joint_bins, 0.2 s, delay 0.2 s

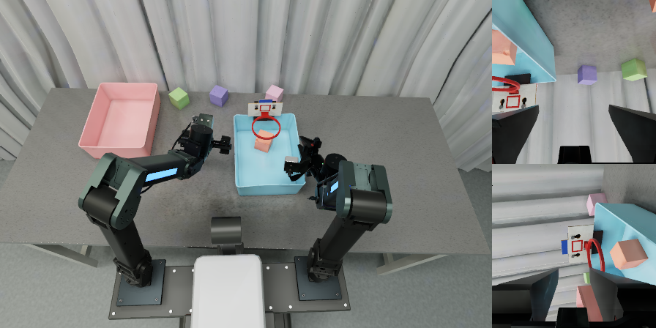R joints -10 98 20 66 -28 -92, 394 -242 212, 93 30 -21, -22 0 -97, 38. L joints -28 103 52 16 -15 -9, 435 66 200, 81 -15 -57, 20 98 2, 85. Camera -120 -28 993, 49 -3 -87, -3 -100 1

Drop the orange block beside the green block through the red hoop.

128 128 128 128 128 128 114 143 144 107 163 124 123 255
